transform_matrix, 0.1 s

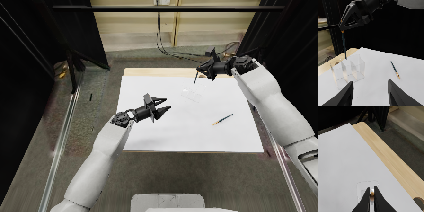R 717 -142 234, 48 68 -56, 82 -57 1, 6. L 534 26 200, 42 -91 -3, -91 -42 0, 44. Camera 160 62 819, 51 0 -86, 0 -100 0
right matrix: 0.310 0.819 0.482 0.717 0.463 -0.573 0.676 -0.142 0.830 0.014 -0.557 0.234; gripper: 0.006
left matrix: 0.013 -0.906 0.422 0.534 -0.024 -0.422 -0.906 0.026 1.000 0.002 -0.027 0.200; gripper: 0.044

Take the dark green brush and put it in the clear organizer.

right matrix: 0.324 0.822 0.468 0.713 0.465 -0.569 0.679 -0.140 0.824 -0.002 -0.566 0.178; gripper: 0.000
left matrix: 0.013 -0.907 0.422 0.534 -0.024 -0.422 -0.906 0.026 1.000 0.002 -0.027 0.200; gripper: 0.045
